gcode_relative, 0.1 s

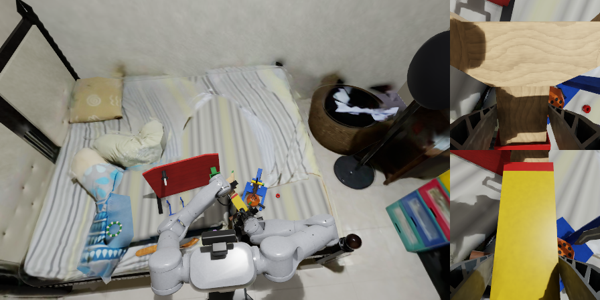R 325 -143 199, 70 9 -71, 42 -85 31, 53. L 435 -80 227, 24 -23 -94, 41 -86 31, 44. Camera -106 -20 1524, 55 -4 -84, -10 -99 -2

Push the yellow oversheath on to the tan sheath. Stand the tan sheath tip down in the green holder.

T1 G91 G1 X2.4 Y1.3 Z0.6 A0.0 B0.0 C0.0 S12.8
T2 G91 G1 X0.0 Y0.0 Z0.0 A0.0 B0.0 C0.0 S0.0
